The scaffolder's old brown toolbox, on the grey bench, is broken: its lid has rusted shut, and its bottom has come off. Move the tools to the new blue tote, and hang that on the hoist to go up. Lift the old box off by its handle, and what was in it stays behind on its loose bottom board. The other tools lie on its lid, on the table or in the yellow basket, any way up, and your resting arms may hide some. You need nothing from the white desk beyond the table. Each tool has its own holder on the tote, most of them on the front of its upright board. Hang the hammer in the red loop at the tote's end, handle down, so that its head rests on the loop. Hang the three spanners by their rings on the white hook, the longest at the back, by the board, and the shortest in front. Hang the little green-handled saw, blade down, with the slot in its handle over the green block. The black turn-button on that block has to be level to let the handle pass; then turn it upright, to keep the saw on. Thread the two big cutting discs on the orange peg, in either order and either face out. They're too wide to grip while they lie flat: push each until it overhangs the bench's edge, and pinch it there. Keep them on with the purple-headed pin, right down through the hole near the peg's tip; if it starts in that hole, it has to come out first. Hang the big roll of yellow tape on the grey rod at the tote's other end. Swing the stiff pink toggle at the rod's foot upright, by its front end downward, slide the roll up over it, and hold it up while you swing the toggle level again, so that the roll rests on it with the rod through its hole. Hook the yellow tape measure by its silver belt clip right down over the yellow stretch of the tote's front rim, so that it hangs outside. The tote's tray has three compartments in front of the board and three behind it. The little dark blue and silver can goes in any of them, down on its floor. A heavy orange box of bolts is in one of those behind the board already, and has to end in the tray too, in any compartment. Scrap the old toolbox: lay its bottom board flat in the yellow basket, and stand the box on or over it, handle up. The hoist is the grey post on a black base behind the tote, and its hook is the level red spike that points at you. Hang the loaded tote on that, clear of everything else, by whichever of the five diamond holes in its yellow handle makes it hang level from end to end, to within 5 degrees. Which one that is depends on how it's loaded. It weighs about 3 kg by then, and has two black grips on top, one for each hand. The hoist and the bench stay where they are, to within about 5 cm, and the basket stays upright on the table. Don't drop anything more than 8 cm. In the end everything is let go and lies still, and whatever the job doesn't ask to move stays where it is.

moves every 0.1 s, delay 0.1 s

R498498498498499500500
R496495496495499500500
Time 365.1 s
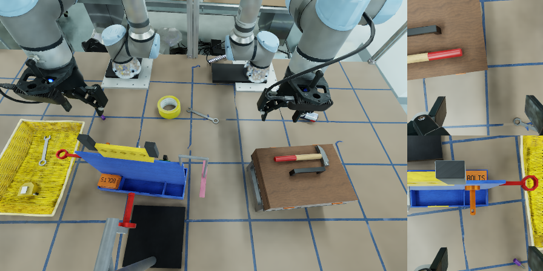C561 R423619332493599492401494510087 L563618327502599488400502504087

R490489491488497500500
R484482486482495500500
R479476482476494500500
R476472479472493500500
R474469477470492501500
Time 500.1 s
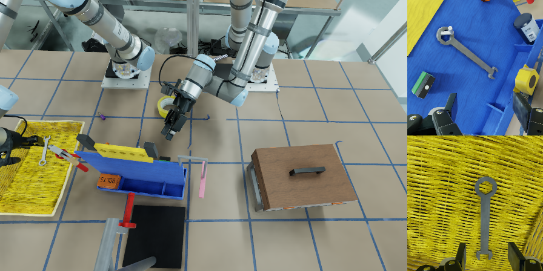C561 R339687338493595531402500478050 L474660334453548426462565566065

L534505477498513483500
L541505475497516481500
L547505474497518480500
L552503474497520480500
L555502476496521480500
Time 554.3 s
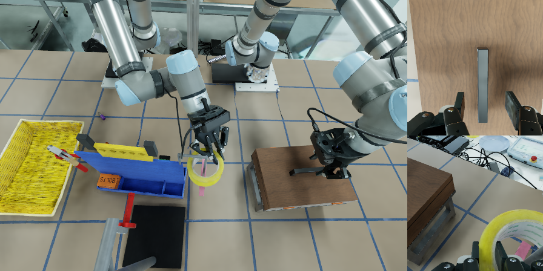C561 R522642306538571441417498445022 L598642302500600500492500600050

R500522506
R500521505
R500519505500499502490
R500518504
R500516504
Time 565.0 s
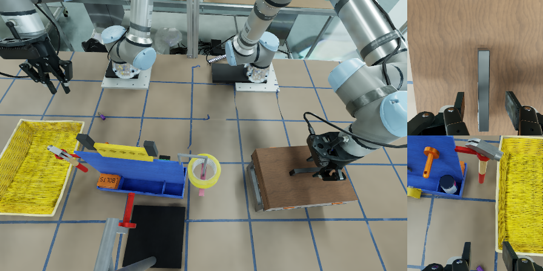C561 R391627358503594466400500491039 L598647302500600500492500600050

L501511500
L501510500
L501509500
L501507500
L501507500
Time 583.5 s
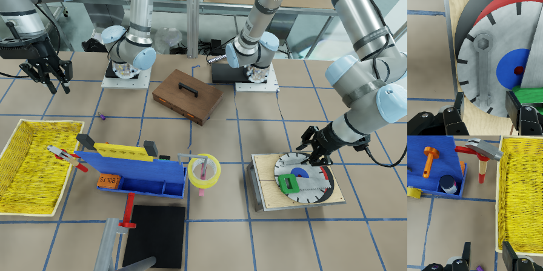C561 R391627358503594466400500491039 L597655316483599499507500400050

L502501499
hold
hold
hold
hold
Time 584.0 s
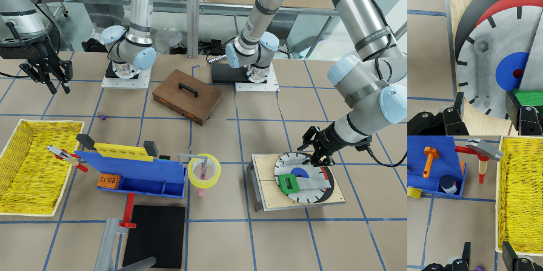C561 R391627358503594466400500491039 L598655316482598499509500400050

hold
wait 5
L500501501499500500475
L500502500499500500475
L500503500499500500475
L500503501
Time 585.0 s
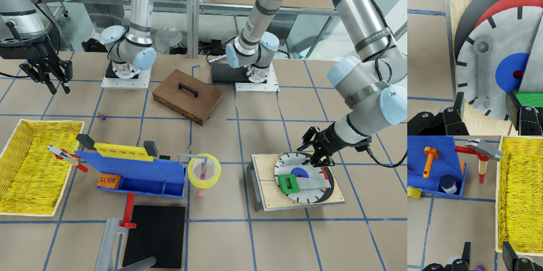C561 R391627358503594466400500491039 L598656315482598499509500400043

L499503501500500500489
L499503501
L499503500
L499503500500500501500
L499504500
L499505500
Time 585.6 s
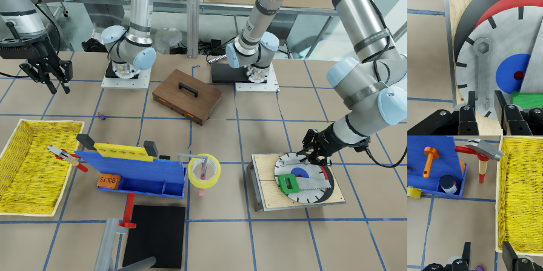C561 R391627358503594466400500491039 L598657315482598499509500400025

L500505500
L500504501
L500504501500501501500
L499504501
L499505500
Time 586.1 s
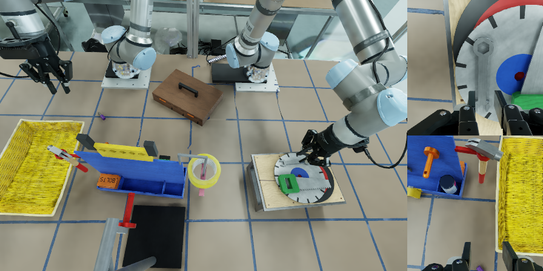C561 R391627358503594466400500491039 L598658315481598499509500400025

L499505500500500502500
L499505500
L500505500
L500505500
L500504501
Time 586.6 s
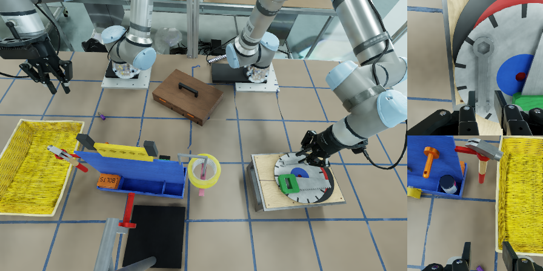C561 R391627358503594466400500491039 L597659315480598499509500400025

L500504501
L499504501500501501500
L499505500
L499505500
L499505500
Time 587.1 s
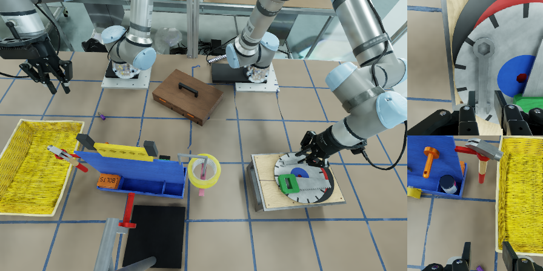C561 R391627358503594466400500491039 L597660315479598499509500400025

L500505500
L500505501500500501500
L500504501
L500504501
L499504500
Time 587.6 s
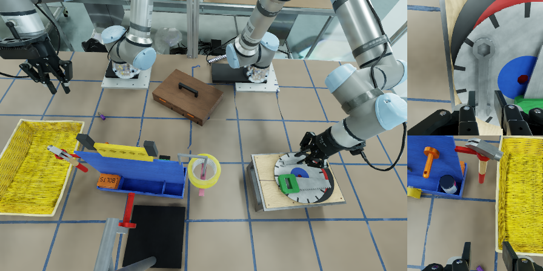C561 R391627358503594466400500491039 L597661315478598499509500400025

L499505500499500501500
L499505500
L499505500
L499505500500501501500
L500505501
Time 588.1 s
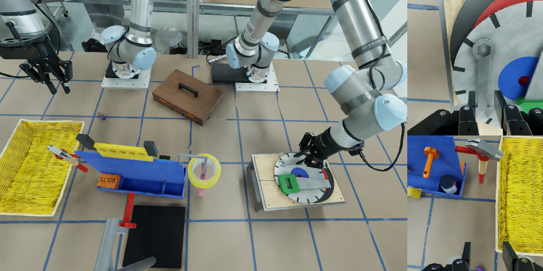C561 R391627358503594466400500491039 L597662315477597498509500400025

L500505501
L500505501
L499505501
L499505500500500501500
L499505500
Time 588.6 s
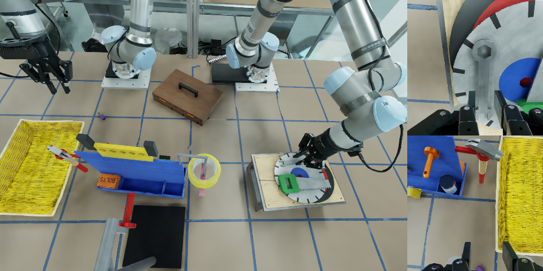C561 R391627358503594466400500491039 L597663315477597498508500400025

L499504500
L499504500
L499504501
L500504501
L500505501
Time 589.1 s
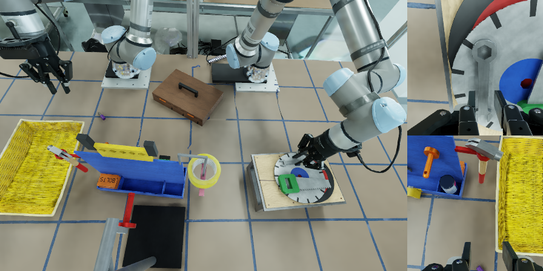C561 R391627358503594466400500491039 L597664315476597498508500400025

L500505501
L499505500
L499505500
L499505500
L499505500
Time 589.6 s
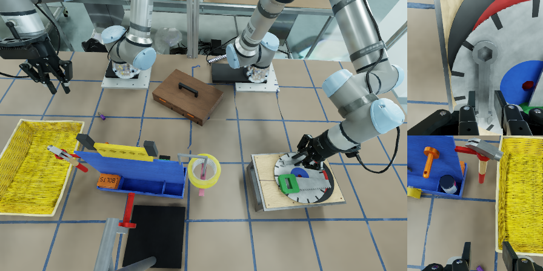C561 R391627358503594466400500491039 L597666315476597498508500400025

L499504501
L499503501
L499503501
L499502500
L499502500
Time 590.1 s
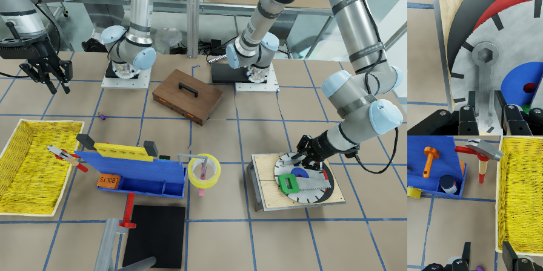C561 R391627358503594466400500491039 L597667315476597498508500400025

L499502500
L499502500
L499502500
L499502501
L499502501
hold
L499501500
hold
L499501500
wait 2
L500501500
hold
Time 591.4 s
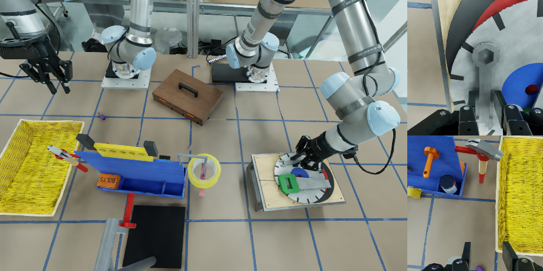C561 R391627358503594466400500491039 L596668315476597498508500400025

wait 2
L500501500
hold
L500500500
hold
L500499500
L500498501
L500497501
L500496501
L500495501
L500495500
L501495500500500500475
L501495499499500500475
L501496499499500500475
L500496499
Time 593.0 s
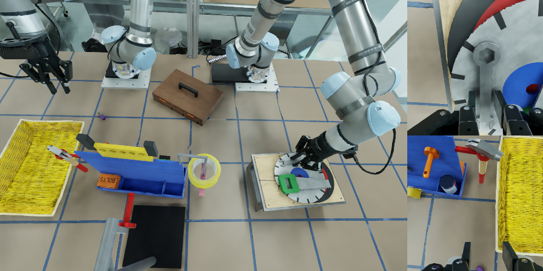C561 R391627358503594466400500491039 L596668316476597499508501400019

L501497499499500500487
L501497500500500500487
L501497500500500500487
L501498500
L501497500
L501497500
L501498500
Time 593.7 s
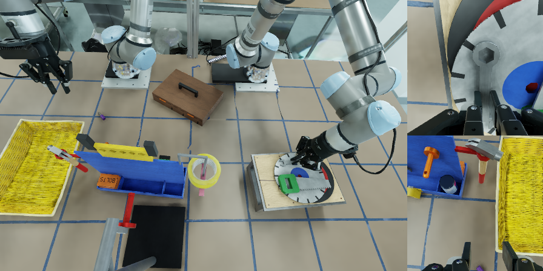C561 R391627358503594466400500491039 L596667315476597498508500400013

L501498500
L501498499
L501498499
L501498499
L501498499
L501498499
L501498499
L501498500
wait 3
L501495501
L501491500
L500481500
L500472500
L500475500
L500481500
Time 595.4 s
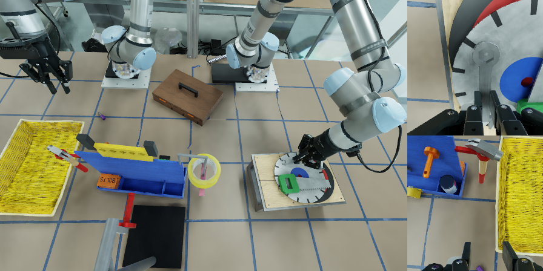C561 R391627358503594466400500491039 L596663315476597498508500400013

L500489500
L500494500
L500498500
hold
hold
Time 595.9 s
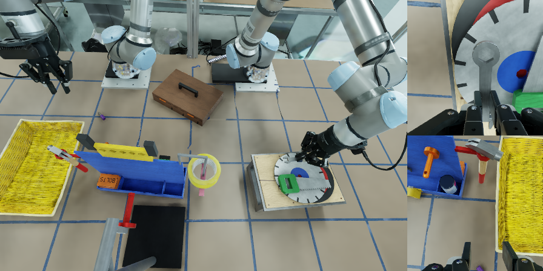C561 R391627358503594466400500491039 L596659315476597498508500400013

L500502500
L500503500
L500503500
L500503500
L500503500
L500503500
L500503500
L500503501
L500502501
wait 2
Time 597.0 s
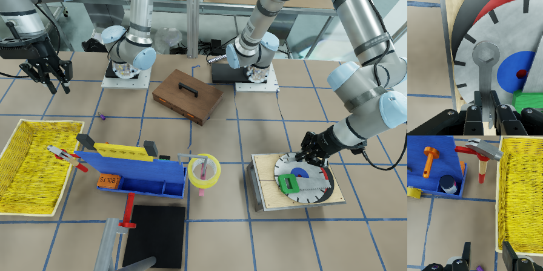C561 R391627358503594466400500491039 L596659315476597498508500400013

L492501501499503498490
L472501504495510493490
L442500510490521486490
L410497519484532479490
L385493531477541473490
L404493528481534478490
